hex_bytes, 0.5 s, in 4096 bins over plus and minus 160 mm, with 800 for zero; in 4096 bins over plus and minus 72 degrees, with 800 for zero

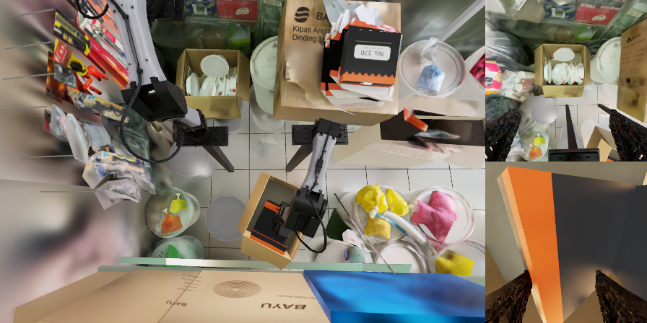R 109 1169 -66, -8 99 -7, -47 -10 -88, 68. L -261 540 537, 3 89 46, 100 -1 -4, 94. Camera 850, -7 98 18, 100 7 0

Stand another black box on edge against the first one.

815B0466A72C80980299D800800800800800800000
